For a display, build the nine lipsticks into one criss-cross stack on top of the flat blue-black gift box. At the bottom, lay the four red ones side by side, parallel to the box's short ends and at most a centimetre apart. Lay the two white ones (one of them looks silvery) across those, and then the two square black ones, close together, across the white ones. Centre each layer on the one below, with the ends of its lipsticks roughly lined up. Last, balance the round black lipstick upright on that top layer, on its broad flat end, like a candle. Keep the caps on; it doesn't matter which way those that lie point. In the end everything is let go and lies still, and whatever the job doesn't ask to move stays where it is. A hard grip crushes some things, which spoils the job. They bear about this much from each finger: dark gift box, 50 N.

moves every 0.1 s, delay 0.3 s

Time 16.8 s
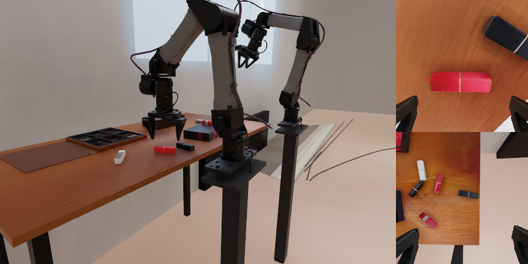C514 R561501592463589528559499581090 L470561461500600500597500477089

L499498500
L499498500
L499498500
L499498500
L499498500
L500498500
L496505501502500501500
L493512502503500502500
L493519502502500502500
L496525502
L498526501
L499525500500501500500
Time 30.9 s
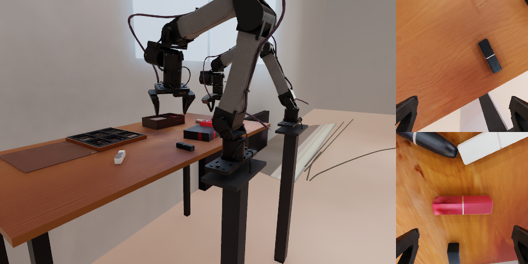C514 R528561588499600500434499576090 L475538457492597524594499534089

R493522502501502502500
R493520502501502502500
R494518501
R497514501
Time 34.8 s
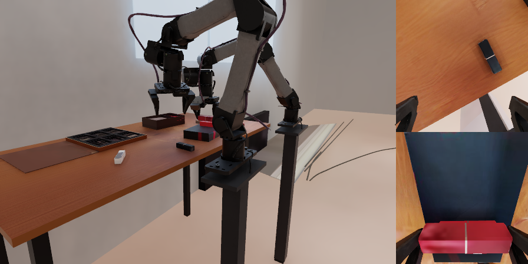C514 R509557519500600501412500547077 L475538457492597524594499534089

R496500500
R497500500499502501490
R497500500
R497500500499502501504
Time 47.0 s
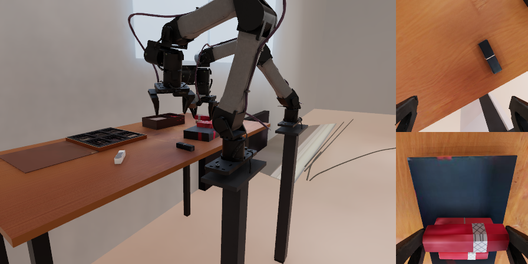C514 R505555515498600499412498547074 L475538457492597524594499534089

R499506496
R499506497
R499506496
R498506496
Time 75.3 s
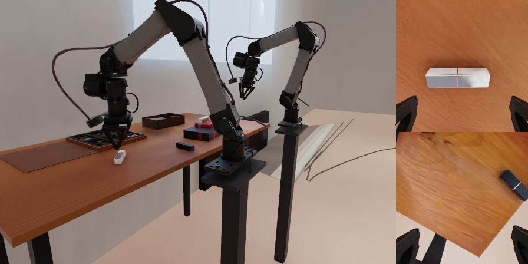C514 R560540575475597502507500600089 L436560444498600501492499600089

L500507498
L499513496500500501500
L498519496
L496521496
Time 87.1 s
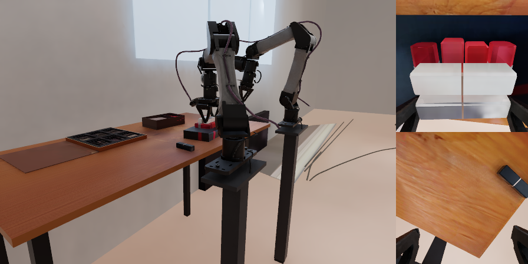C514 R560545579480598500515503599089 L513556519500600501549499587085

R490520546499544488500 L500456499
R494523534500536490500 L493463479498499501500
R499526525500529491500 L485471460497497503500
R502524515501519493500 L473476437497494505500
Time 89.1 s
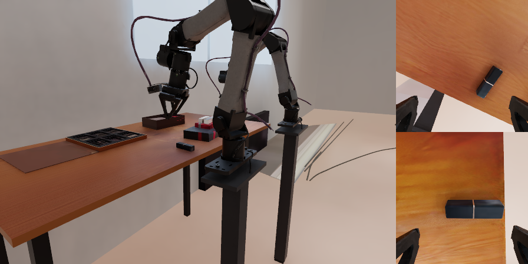C514 R552561601496600501573502568089 L477540456479598504519500598089

R505507503500501496500 L498494500501503504500
R505507503500501496500 L498494500501503504500
R505507503500501496500 L498494500501502503500
R504505503501501497500 L498494500501502503500
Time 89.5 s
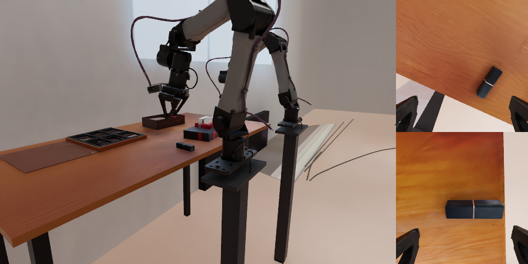C514 R552561601496600501573502568089 L476539456478598505520500598089

R503502503 L498494500501502503500
R502500503 L498494500501502503500
R501500502 L498494500501502503500
L498494499501502503500
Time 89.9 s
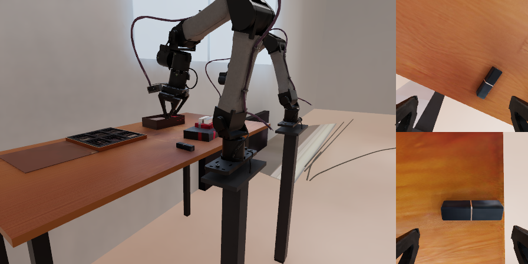C514 R553563601499600501573500568089 L476539457478597505520500598089

L498495500501502503500
L499497500
hold
hold
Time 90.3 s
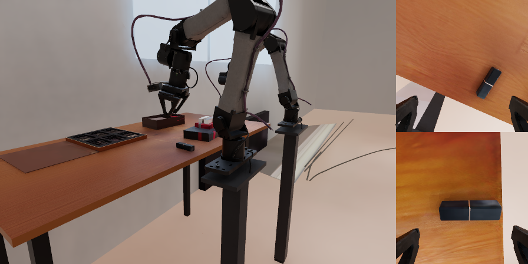C514 R553563601500600501574499568089 L476538456477597506522499598089

hold
R500506503501501501500
R500512505502501502500
R501519505
R501522505
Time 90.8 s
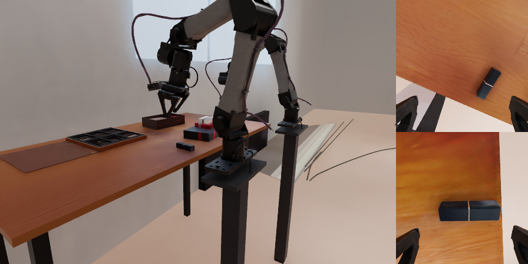C514 R553563601500600502574499567089 L476538456476597506522499598089

R500522504500500500500
R500521502
R500516501499499500500
R500512500
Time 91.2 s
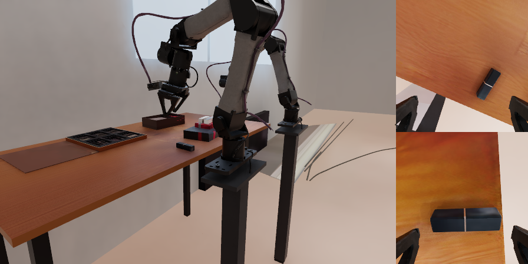C514 R554568602499600503575499566089 L476538456475597506522499597089

R500507500
R500504499
R500503498
R500503498
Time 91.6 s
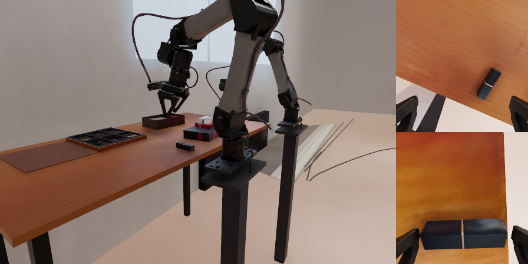C514 R554572603499600502575499566089 L476538456475597506522499597089

R500503498
R500503498
R501503498
R501503498
R501503497
R501503497
R501503497
R501502497
R500502497
R500502498
R500502498
R500502498
R500502498
R500502498
R500502498
R500502498
R500501498
hold
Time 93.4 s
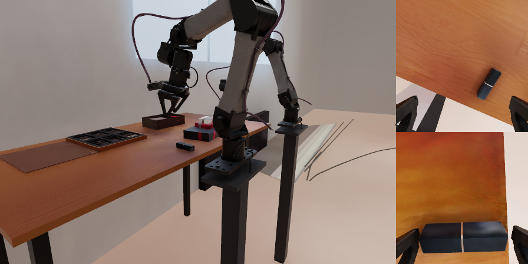C514 R554573603499600503575499566089 L476538456475597506522499597089

hold
R500500499499499499479
R500500499499499499479
R500500499499500499489
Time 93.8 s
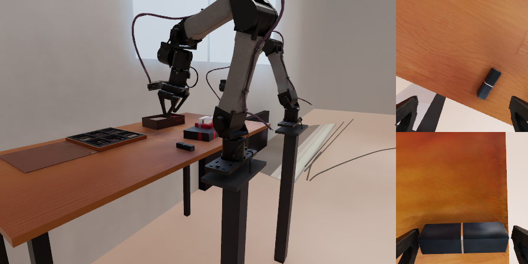C514 R554573603499600502575499566089 L476538456475597506522499597089

R500500499499500500493
R500500499499500500493
R500500499499500499493
R500488499
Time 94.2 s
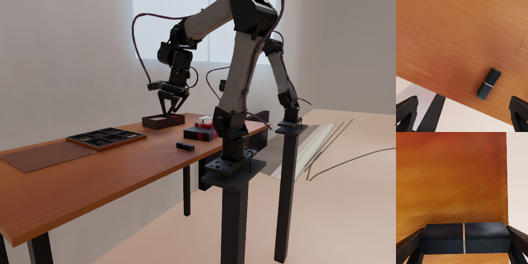C514 R554573603499600502575499566075 L476538456475597506522499597089

R500477499
R495460491500494500490
R488445484501488501490
R479440466502476502504
R471441450502465502500
R469452437501457501490
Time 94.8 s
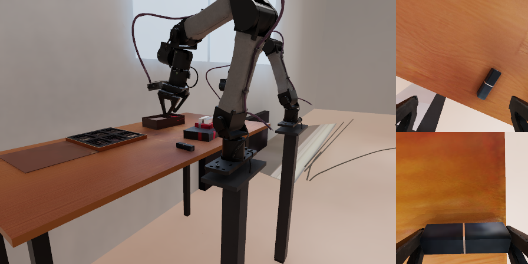C514 R555570602501600500574499567075 L476538456475597506522499597089

R471461434500455499490
R471467435500454500504
R470468437501453501500
R469470437501453502490
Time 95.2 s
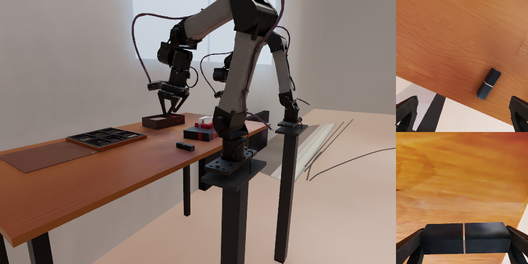C514 R545556587499600501546499589075 L476538456475597506522499597089

R469471436501453502490
R469475436501453502504
R470481436500452500500
R471488436500452498490
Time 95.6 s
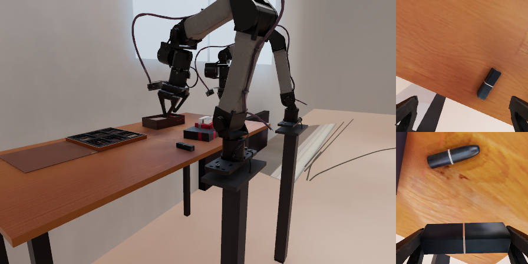C514 R534550566499600501497499600075 L476538456475597506522499597089

R471490436501452498490
R474490440501455499504
R477491445501457499500
R483495458501466499490
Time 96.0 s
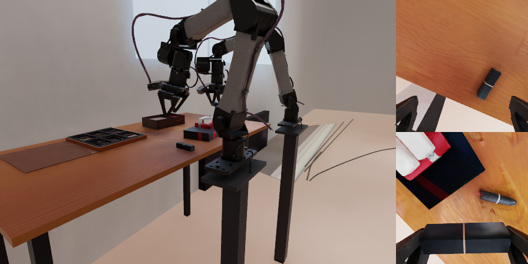C514 R522545546497600500450498586075 L476538456475597506522499597089

R488501468501472498490
R496507482501483498490
R500509491500490499504
R501505496500495500500
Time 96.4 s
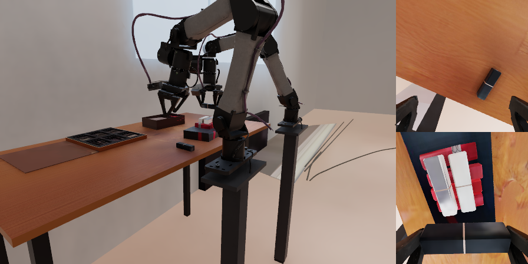C514 R512545529496600499419498559075 L476538456475597506522499597089

R501502496500497500490
R500498496
R500498497
R500498497
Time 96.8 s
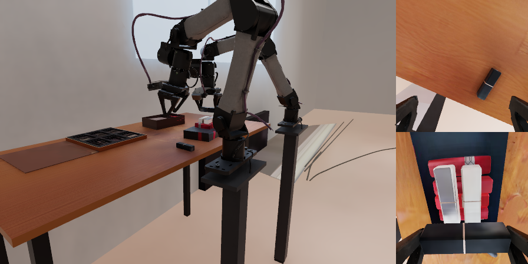C514 R512548526499600499414499550075 L476538456475597506522499597089

R500498497
R500498497
R500498497
R500498497
R500498497
R500498497
R500498497
R500498497
R500498497
R500498499
R500498500
R500498500
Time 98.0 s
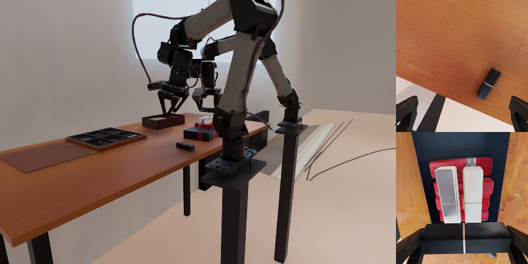C514 R512548526499600500413499549075 L476538456475597506522499597089

R500498500
R500498500
R500498500
R500498500
R500498500
R500498500
R500498500
R500498500
R499502498
R499507496
R499511496
R499516496500501500504
R500517498500501500490
R500517500500501499493
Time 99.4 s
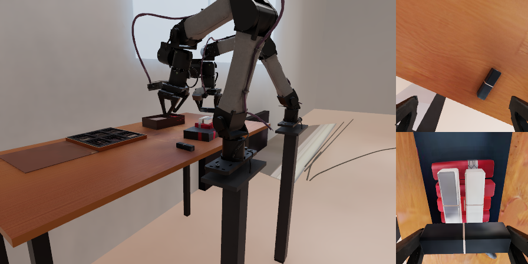C514 R512548525498600500413499548075 L476538456475597506522499597089

R499513500500501500493
R499511500500501500493
R501511501
R502510501
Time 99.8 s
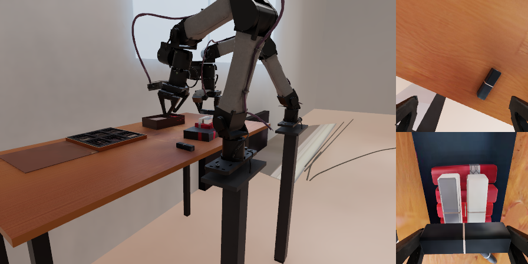C514 R511550524497600499412498548075 L476538456475597506522499597089

R502509501
R502508501
R502508501
R501506501
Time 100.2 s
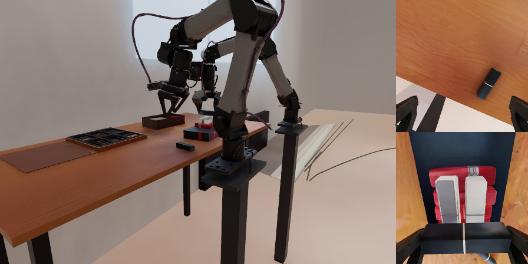C514 R511551524497600499412497548075 L476538456475597506522499597089

R500504500
R500503500
R500503500
R500503500
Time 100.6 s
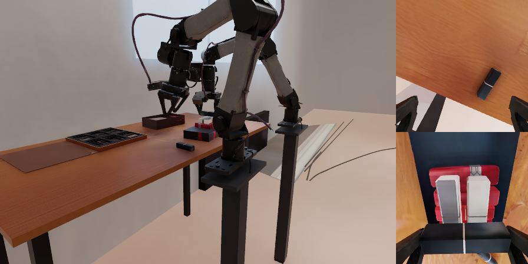C514 R511552524497600499412498548075 L476538456475597506522499597089

R500503500
R500503500
R500503500
R500503500
R500503500
R500503500
R500503500
R500502500
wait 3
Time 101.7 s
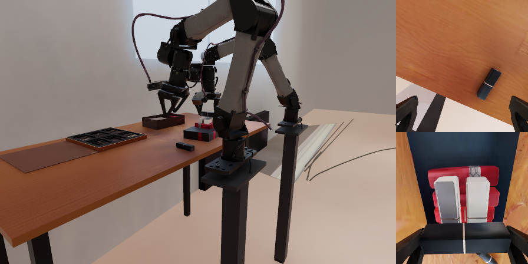C514 R511553524497600499413498548075 L476538456475597506522499597089

hold
R500501500 L504506504499506500500
R500503500 L507511508498513499500
R500503501500500500514 L511516512495528498500
R501502501500500499514 L513517516494542498500
R500490500500500499510 L513518518493553497500
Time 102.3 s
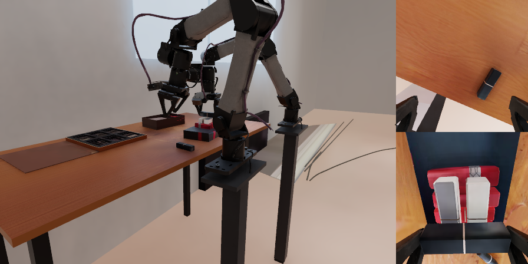C514 R511553524497600499413498549075 L476539456476597506524500597089

R499477500 L513519518492559496500
R498464501500501500500 L513518518492563496500
R499455502 L514517517492565496500
R516465516499509500500 L514517516492566495500
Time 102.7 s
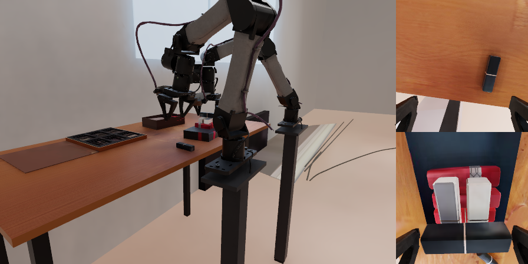C514 R511553524498600500413498549088 L479543459479598508558505581089

R532477530499517500500 L514517515492566495500
R550484547497527502500 L514516515492566495500
R551479559495535508500 L513514516493567495500
R546477562494539514500 L512513516494563495500
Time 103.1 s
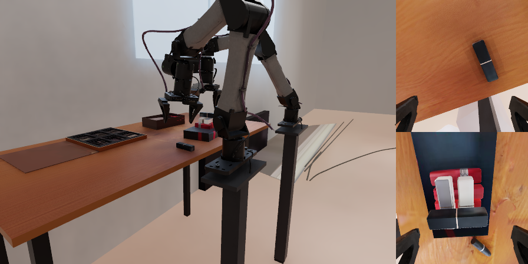C514 R511544525496600499414497551088 L482547463488599508594509534089

R542480558494540516500 L510512516495559495500
R541486555494539515500 L508515514496549495500
R541490554494538514500 L507518512497540495500
R540492553494537514500 L505519510499526496500
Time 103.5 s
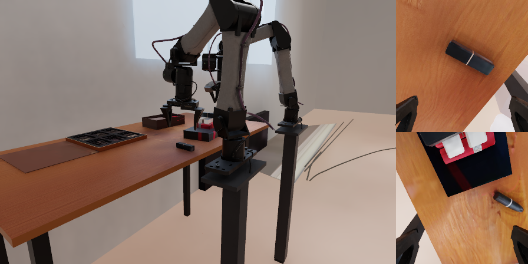C514 R532541544495600500437497578088 L484553466495600503596505473089

R539493551494535514500 L505520508501516497500
R532494542495529512500 L505515506501509497500
R526495535496523511500 L506511503501505497500
R515497522497515510500 L506507504501503497500
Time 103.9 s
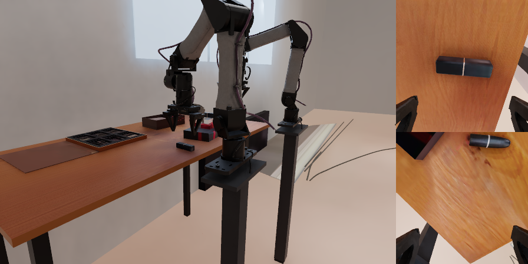C514 R549541562486599500476496597088 L485557468497600499580502441089

R509498514498510509500 L507506503500503496500
R502496506499504507500 L507505502500502496500
R497494503500501507500 L508505502500502496500
R495493501500500506500 L508505502500502496500
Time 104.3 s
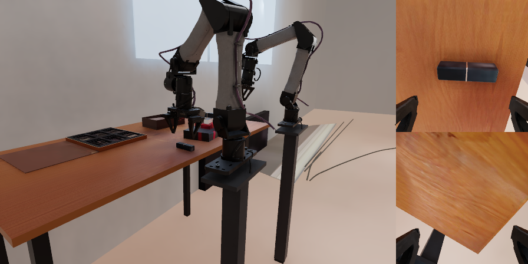C514 R560542574481598502503499600088 L485559469497600501578503437089

R496493500500500506500 L508505501499502496500
R497493500500500505500 L508505501499502496500
R497493500501500505500 L508505500499502496500
R497493501501500505500 L508505500499501496500
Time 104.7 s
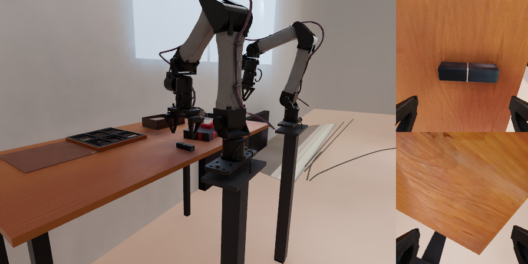C514 R560542575479598501506500600088 L485559469496600501578503437089

R498494501501500505500 L507505500499501496500
R497493501501500505500 L508505500499501496500
R498493500501500505500 L508505500499501496500
R498493501501500505500 L507505500499501496500
R498493501501500505500 L507505500499501496500
R498494500501500505500 L508505500499501496500
R498493501501500505500 L508505500499501496500
R498493501501500505500 L507505500499501496500
R497493501501500505500 L507505500499501496500
R497493501501500505500 L507505500499501496500
R497493501501500505500 L507505500499501496500
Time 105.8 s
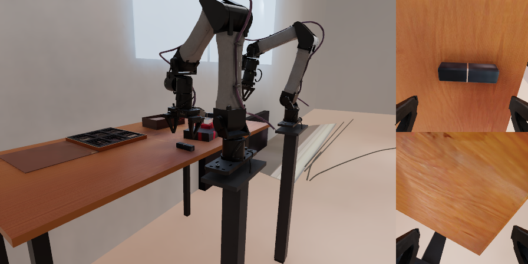C514 R560542575479598501506500600088 L485559469496600501577503437089

R497493501501500505500 L507505500499501496500
R498493501500500505500 L507504500500501496500
R498494500500500504500 L506503500500501496500
R499496500 L505501500
R498498499 L504501500
R498498500 L503501500
R499498500 L503501499
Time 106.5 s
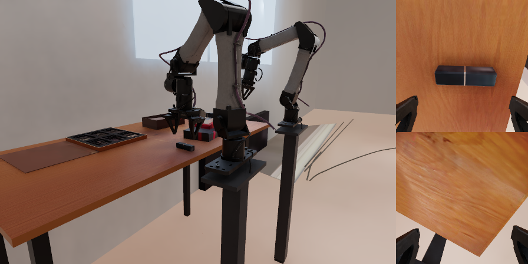C514 R560541575476597502507500600088 L486560469499600501577502436089

R499498500 L501508502501501500500
R499498500 L498515504502501501500
R499498500 L498522503
R499498500 L498524503
R499498500 L498522503502501500500
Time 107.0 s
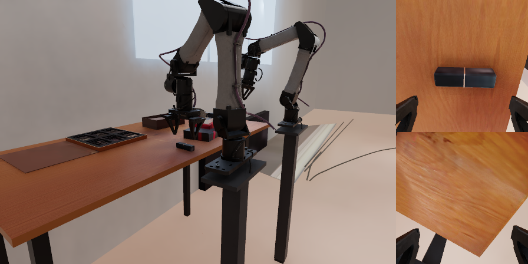C514 R560541575476597502507500600088 L486561469499600501577501436089

R499498500 L498520503
L498515502501501500500
L500511500500500499500
L499506501
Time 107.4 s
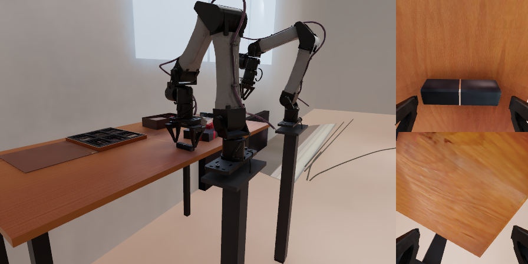C514 R560541575475597501507500600088 L486569469500600500576500435089

L500503500
L500502500500500499480
L500502499500500499480
L500501499500500499489
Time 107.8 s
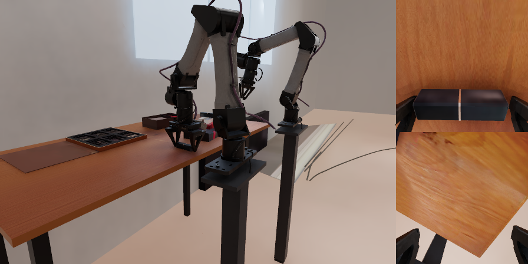C514 R560540575475597501506500600088 L486572469500600500576500435089

L500501499500500499494
L500501500500500499494
L501501499500500499494
L500490499500500499504
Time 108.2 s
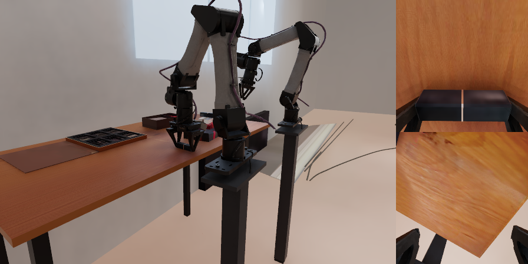C514 R560540575475597501506500600088 L486572469500600500576500435075

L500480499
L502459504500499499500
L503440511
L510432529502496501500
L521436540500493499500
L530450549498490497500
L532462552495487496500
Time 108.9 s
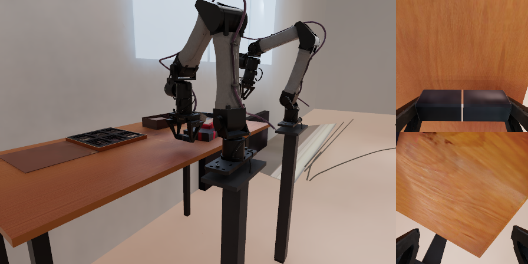C514 R560540575475597501506500600088 L486561473499600501575502434074

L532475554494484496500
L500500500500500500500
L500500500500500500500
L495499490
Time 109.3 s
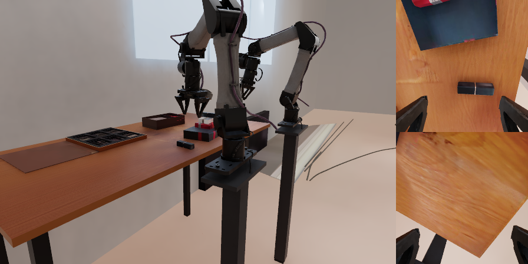C514 R560540575475597501506500600088 L494544493498600505576504436070

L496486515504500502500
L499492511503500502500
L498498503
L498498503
